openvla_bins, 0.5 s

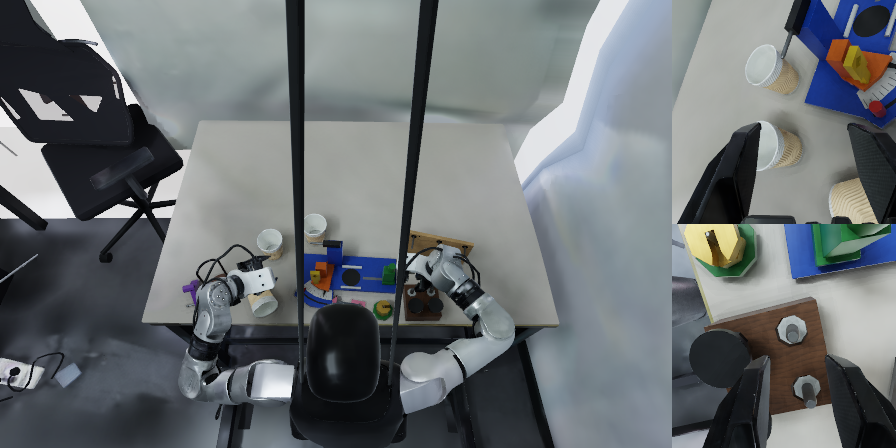R 218 159 1026, -22 47 85, 22 -83 52, 28. L -157 110 947, 55 -24 80, 28 95 9, 51. Camera 1061, -2 -51 -86

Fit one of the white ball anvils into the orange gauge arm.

125 138 143 124 130 134 87 128 128 128 128 128 128 161
